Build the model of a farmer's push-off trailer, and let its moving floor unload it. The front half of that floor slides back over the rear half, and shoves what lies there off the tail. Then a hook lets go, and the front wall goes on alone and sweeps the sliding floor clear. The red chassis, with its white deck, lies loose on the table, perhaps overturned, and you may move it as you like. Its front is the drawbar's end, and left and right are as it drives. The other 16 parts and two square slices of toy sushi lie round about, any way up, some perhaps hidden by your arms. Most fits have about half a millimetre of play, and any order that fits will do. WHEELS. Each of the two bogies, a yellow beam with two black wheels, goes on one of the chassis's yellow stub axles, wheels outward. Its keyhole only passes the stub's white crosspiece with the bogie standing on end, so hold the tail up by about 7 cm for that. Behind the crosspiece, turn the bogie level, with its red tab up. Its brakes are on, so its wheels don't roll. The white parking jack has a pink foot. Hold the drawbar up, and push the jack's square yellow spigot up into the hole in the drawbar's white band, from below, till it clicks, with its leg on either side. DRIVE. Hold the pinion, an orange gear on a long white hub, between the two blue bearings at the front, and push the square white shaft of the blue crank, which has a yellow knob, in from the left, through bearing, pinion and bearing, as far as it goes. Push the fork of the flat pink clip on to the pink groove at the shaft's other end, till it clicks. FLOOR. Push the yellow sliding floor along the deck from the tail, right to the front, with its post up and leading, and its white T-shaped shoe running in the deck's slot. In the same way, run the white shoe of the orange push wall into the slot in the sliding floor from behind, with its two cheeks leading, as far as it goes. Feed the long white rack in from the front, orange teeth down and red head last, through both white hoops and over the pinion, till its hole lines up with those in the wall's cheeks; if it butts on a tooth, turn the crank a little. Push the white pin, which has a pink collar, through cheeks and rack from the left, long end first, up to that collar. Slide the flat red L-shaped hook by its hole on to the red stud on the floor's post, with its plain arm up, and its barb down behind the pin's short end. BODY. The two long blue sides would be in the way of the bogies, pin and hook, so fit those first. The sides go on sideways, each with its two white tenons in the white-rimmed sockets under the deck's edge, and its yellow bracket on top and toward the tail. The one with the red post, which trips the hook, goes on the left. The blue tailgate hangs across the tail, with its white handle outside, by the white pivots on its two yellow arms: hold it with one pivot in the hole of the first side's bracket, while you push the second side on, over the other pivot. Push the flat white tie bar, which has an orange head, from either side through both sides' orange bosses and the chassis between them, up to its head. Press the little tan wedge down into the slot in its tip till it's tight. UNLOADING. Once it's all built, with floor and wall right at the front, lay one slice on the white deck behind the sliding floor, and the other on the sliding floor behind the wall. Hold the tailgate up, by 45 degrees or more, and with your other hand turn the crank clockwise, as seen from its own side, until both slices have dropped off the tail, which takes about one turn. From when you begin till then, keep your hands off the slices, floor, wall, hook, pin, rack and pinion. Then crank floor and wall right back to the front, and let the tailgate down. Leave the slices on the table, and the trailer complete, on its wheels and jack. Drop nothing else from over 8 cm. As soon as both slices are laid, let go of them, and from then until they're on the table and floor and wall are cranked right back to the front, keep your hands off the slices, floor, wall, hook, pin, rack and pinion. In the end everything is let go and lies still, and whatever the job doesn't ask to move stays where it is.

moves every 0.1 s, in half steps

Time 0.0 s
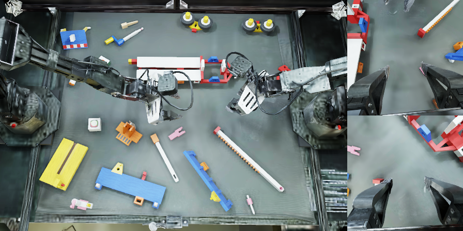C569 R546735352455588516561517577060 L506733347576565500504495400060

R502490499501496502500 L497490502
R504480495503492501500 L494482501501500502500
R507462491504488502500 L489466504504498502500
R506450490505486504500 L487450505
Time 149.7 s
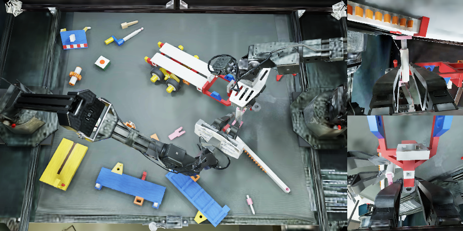C569 R556723344515598489561499579019 L548728339561528574421520558014

L493524523
L493524523
L493522523
L493522523
L493524523
L494530522504496502490
L496536521505496501490
L496542521507494500490
L497552523507494500490
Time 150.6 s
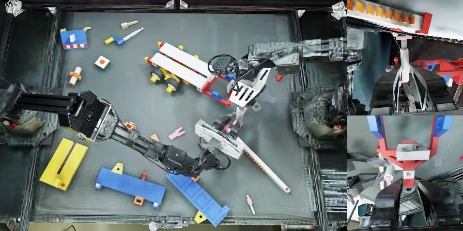C569 R557723344515598490560499580019 L549727339561524575421520558015

L495556524504494502490
L500500500500500500490
L500500500
L498506501
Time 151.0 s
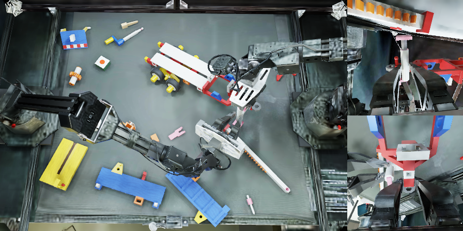C569 R557723344515598490560499580019 L549727339561523576421520558014

L498502501
L497502502
L498500504
L497498502
L498494504
L498492501
L498488504
L498490504
L498488501
L497488502
L498488504503498498490
L497490507507498496490
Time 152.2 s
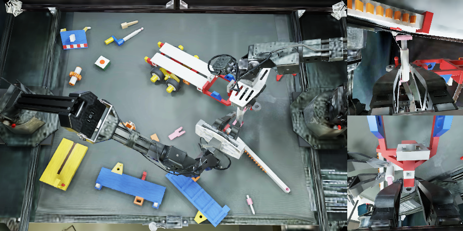C569 R557723344515598490560499580019 L549727339561524576421520558014

L497490507508496493490
L498492508510498494490
L500498512512498493490
L500500500500500500490
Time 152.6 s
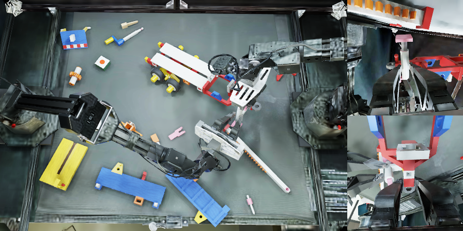C569 R557722344515598489560499580019 L548725338561519577421519558015

L500500500500500500490
L499502503
hold
L501508502
L501516502
L503522501502500499490
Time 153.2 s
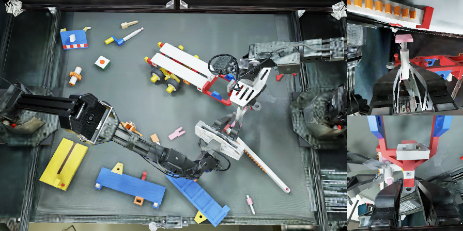C569 R557722344515598489560499580019 L548725338561519577421518558014

L504524502504500495490
R501504497 L503526505509498492490
L505528509513498487490
R499504498 L504534511517498485490
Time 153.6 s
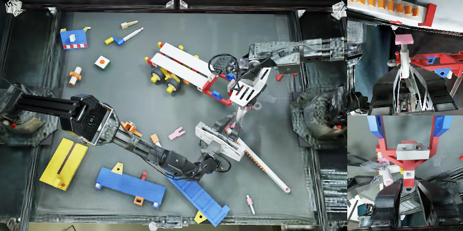C569 R557722344515598490560499580019 L548724337560517578420519558014

R498502497 L500500500500500500490
R498502497 L500500500
L500496500
L498494501
L498494501
L500502500
L500510500
L503514498502500499490
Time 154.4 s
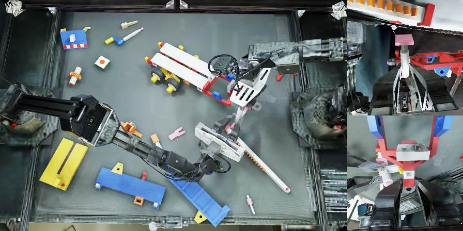C569 R557723344516598489560499580019 L548724337560516578420518557014

L502522496
L504522502505498492490
L505526504510498489490
L504532511512498488490
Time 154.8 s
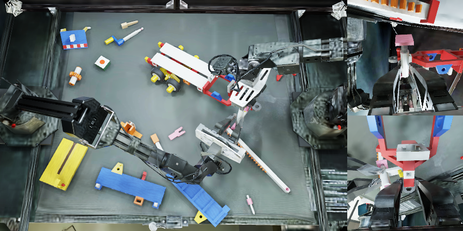C569 R557723344515598489561499580019 L548722336560512579420519557014

L500500500500500500490
L500500500500500500490
L503508501
L502508503
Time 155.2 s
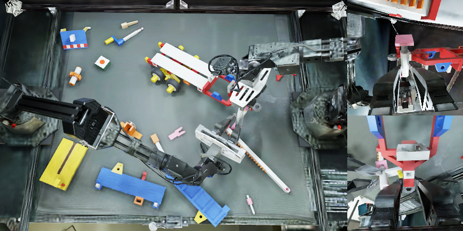C569 R557723344515598489561499580019 L548721336559510580420519556014

L501504502
L500502500
L498500501
L498498501
hold
L498496501
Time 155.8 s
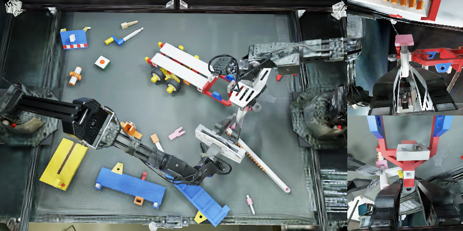C569 R557723344515598489561499580019 L548722336559510580420519557014

hold
L500504500
L500512500
L502520499
L503526498
L503532498
L505538497
L505542501505502497490
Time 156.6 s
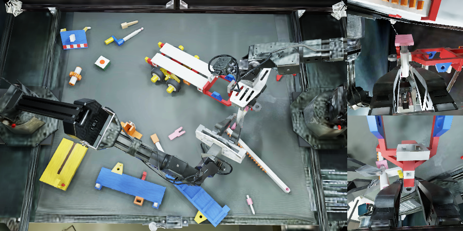C569 R557723344516598489560499580019 L548722336558510581419519556014

L505546504512502493490
L500500500500500500490
L500500500500500500490
L506502499
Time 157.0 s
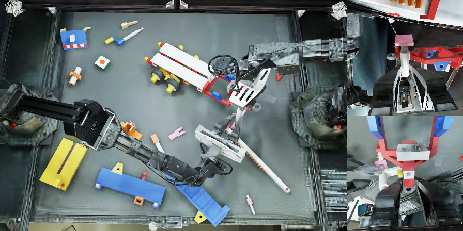C569 R557723344515598490560499580019 L547721336557509582419519555014

L503502498
L500500500
L500500500
hold
L499496498
L498494501
L498492501
L498490501
